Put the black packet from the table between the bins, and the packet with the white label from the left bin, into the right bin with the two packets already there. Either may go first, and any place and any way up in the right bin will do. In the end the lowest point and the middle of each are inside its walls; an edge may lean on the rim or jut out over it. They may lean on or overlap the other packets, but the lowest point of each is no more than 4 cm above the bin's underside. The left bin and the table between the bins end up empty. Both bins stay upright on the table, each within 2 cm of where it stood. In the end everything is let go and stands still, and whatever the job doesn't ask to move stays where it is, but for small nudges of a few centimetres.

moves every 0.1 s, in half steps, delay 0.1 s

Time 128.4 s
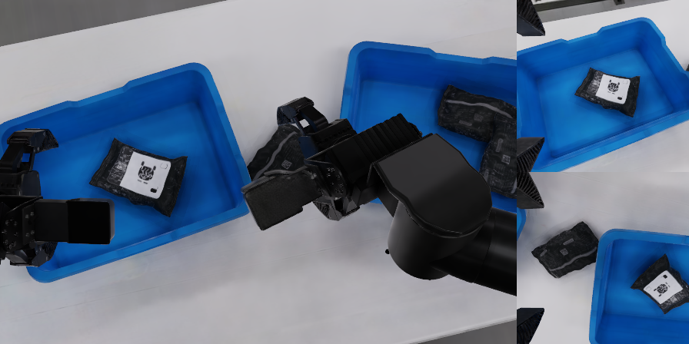C572 R513740329474591531458460582105e597667263 L438729317511590543498544410104e410664206

R483550513502470453500 L486544515477526540500
R493536513501480466500 L488532508483518529500
R498522510501488478500 L492520507490512518500
R505510507503496488500 L495510503494506509500
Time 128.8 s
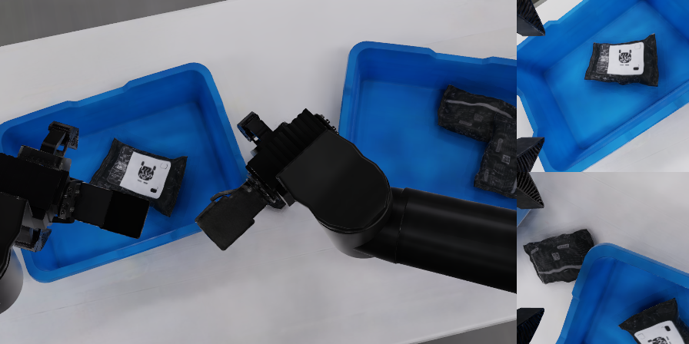C572 R509750331499596529431479569105e578663269 L435739320490596527470523407104e418662220

R502502502
hold
hold
hold
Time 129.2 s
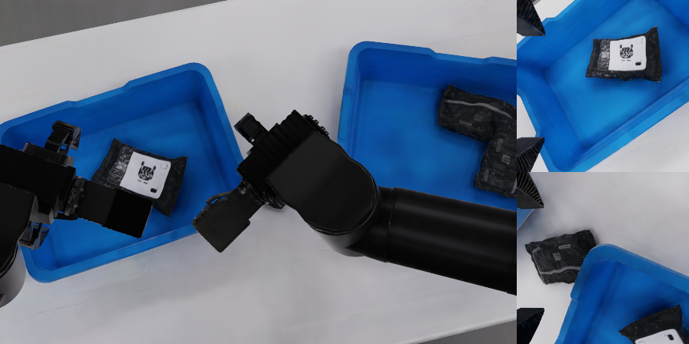C572 R509751331502596530430480568105e575662270 L435739320488596526468521407104e419662222

hold
R501512504498498502500
R500524508496496501500
R502542517495496503490
R498556518493496505490
R505558515494498501489
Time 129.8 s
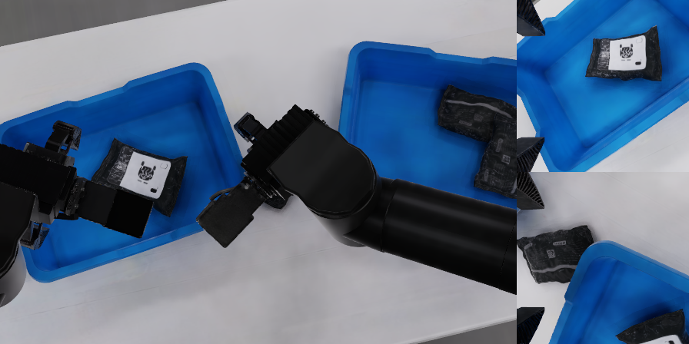C572 R508757334499596527428481566101e572663269 L435739320488596525468520408104e419662222

R505552515498500500494
R502536509498500500460
R505524503498500500460
R503510503500500500460
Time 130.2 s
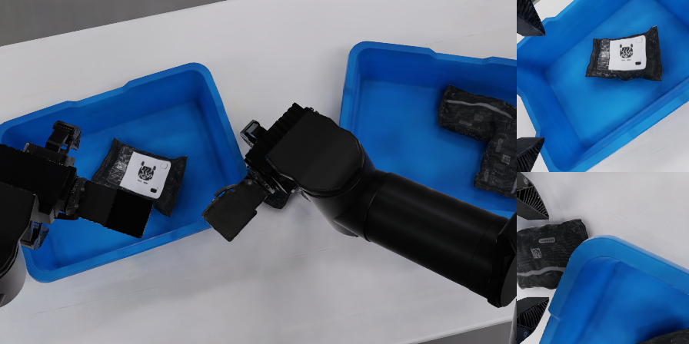C572 R508765336499597525427482566078e564664267 L435739320488596525468520408104e419662222

R502506498500500500460
R501504496500500500460
R501506496500500500460
R504504501500496498462
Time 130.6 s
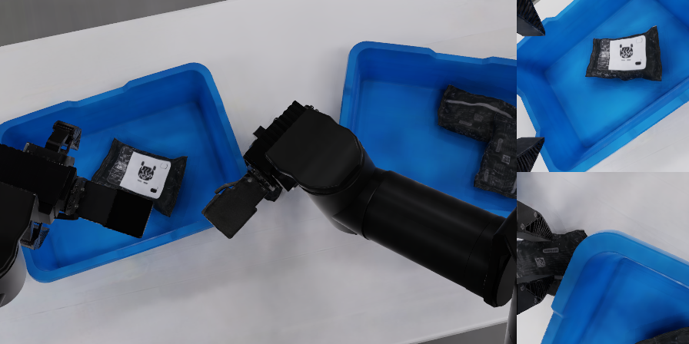C572 R508765337499597526427481566040e563664267 L435739320488596525468520408104e419662222

R508502510503490495469
R518492531512480490474
R525484546518472485483
R529462547518474485500
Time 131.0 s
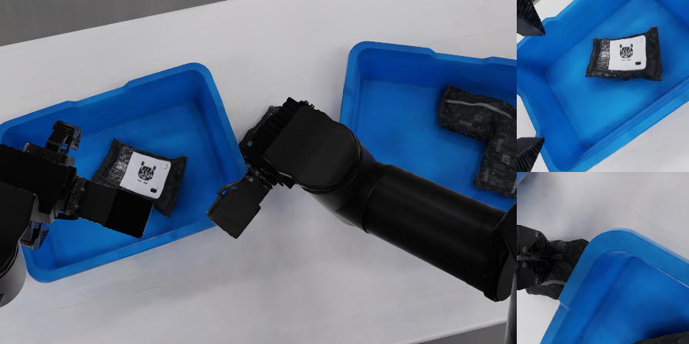C572 R509763342500595532420481556002e563662268 L435739320488596525468520408104e419662222

R521436546517480487500
R508412528511488494500
R496398509506494499500
R493418505503496503500
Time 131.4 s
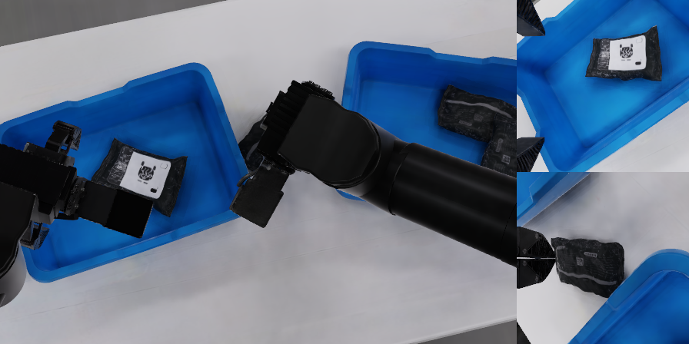C572 R514750349504591541412483545000e571657272 L435739320488596525468520408104e419662222

R491442502
R498474500
R498490502
hold
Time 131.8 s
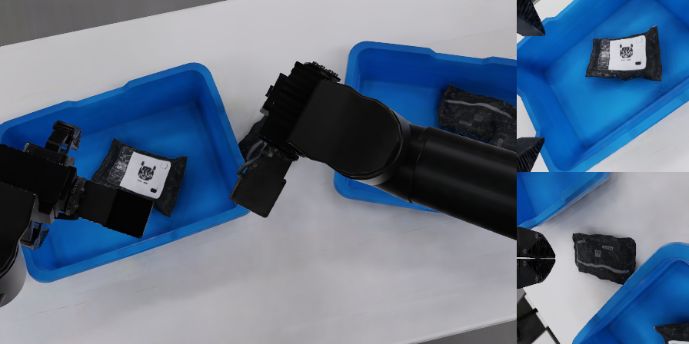C572 R513740350502591542412482543000e577653275 L435739320488596525468520408104e419662222

hold
R496506499502502500540
R496512499502502500540
R491530494502500500540
R493544494502502500540
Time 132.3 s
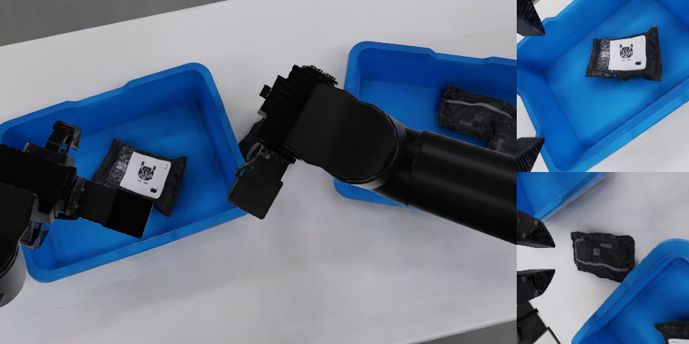C572 R512741350502590543412481544032e576654274 L435739320488596525468520408104e419662222

R492554490502502500540
R492556492502502500540
R492558492502502500535
R493556494502502500522
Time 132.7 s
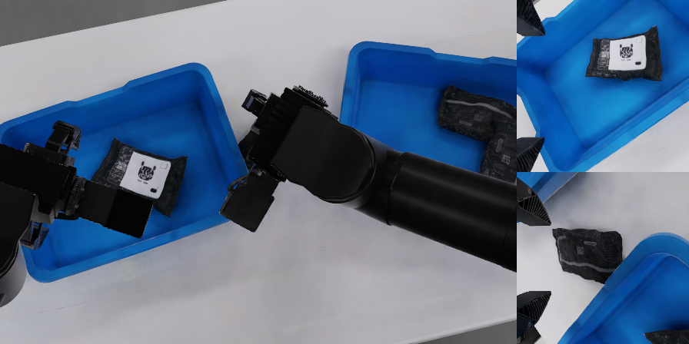C572 R510751349501589545413479545081e570659271 L435739320488596525468520408104e419662222

R495552495502502498511
R497548495
R497544495
R503540497
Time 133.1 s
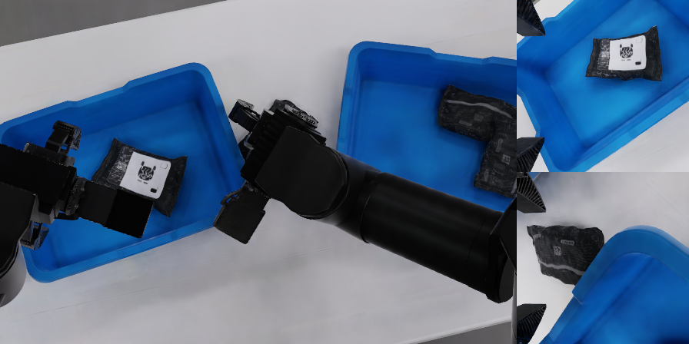C572 R508761348502589546413478545099e563663267 L435739320488596525468520408104e419662222

R505532495
R504528491498502500500
R503518486497504497491
R504510482495504497491
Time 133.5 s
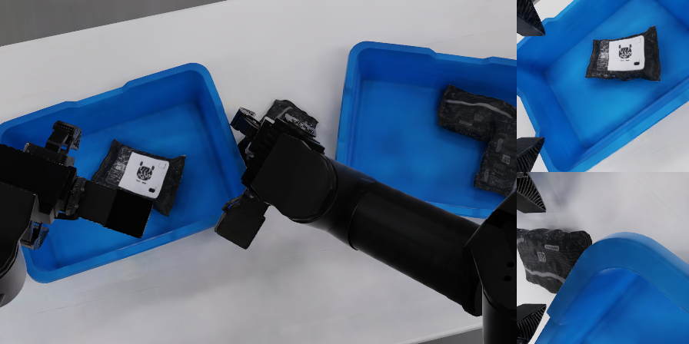C572 R509766347503589546414479546098e557665265 L435739320488596525468520408104e419662222

R505504479493506496489
R507502477492508498493
R508500473490512500500
R511502468488514499500
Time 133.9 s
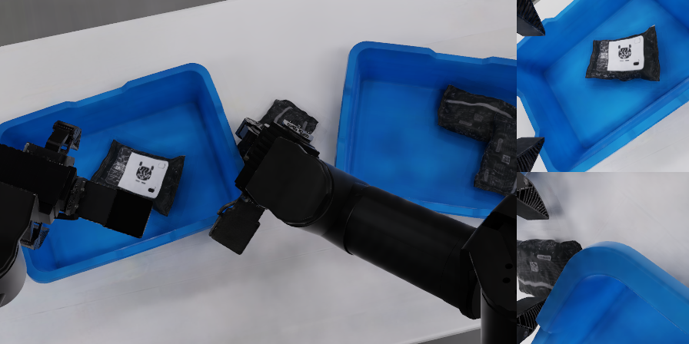C572 R510767343507591541416484552087e557665264 L435739320488596525468520408104e419662222

R507500469488514499500
R508500471490514498500
R506500481494510499500
R501502486494506501500
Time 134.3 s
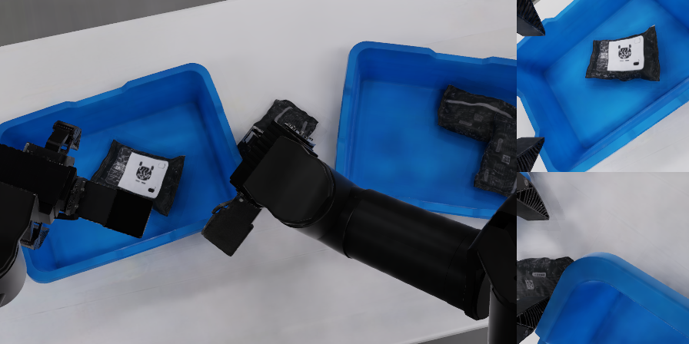C572 R512767337512594533422489561086e559665265 L435739320488596525468520408104e419662222

R502502492
hold
hold
hold
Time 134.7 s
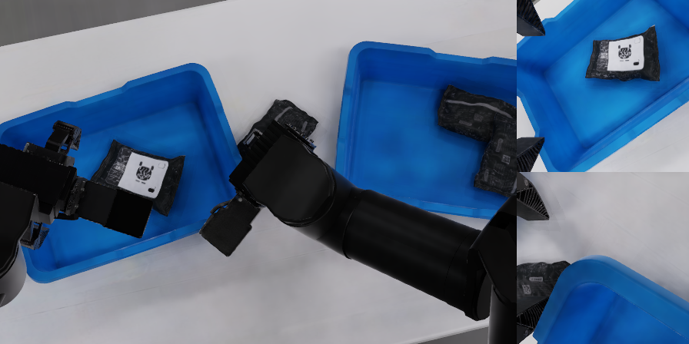C572 R512767336513594531423490563086e559665265 L435739320488596525468520408104e419662222

R500494502502498500500
R500486502
R497472505504492499460
R492460510507486497460
R489462520511474496460
